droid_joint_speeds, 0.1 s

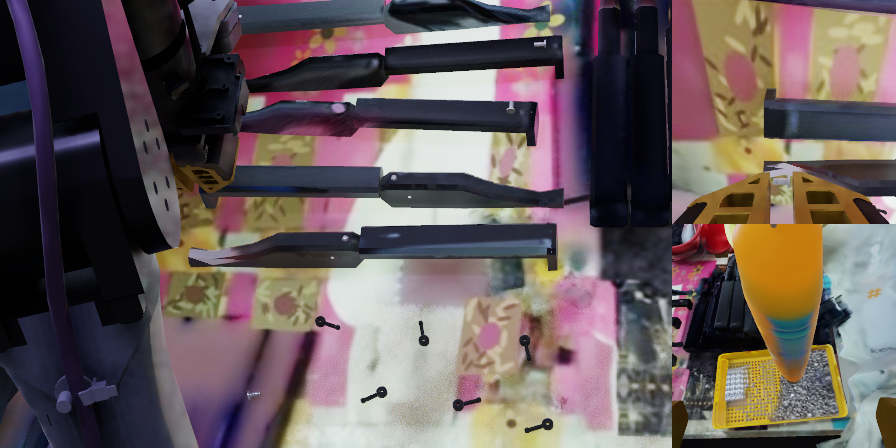R joints -41 40 64 -66 -33 -25, 191 -218 311, 83 0 -56, 0 -100 -1, 93. L joints 16 120 91 -62 0 14, 377 277 57, -1 0 -100, 3 -100 0, 7. Camera -109 2 714, 55 22 -81, 12 -98 -18

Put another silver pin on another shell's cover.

[0.00, 0.00, 0.00, 0.00, 0.00, 0.00, 0.00, 0.00, 0.11, 0.07, 0.03, 0.00, 0.06, 0.97]
